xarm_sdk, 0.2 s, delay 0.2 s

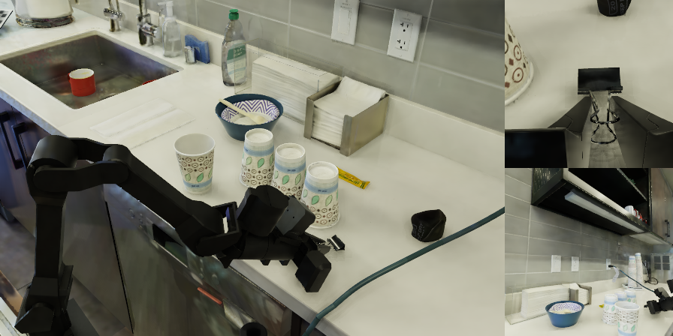R 447 -227 26, 88 -23 -42, -25 -97 0, 11. Camera -76 -648 659, 53 63 -57, 76 -64 0
arm.set_servo_cartesian([446.6, -227.3, 26.1, 179.8, -65.0, -14.5])
arm.set_gripper_position(105)

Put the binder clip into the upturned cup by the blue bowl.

arm.set_servo_cartesian([429.6, -155.8, 75.3, 183.8, -55.5, -13.8])
arm.set_gripper_position(52)
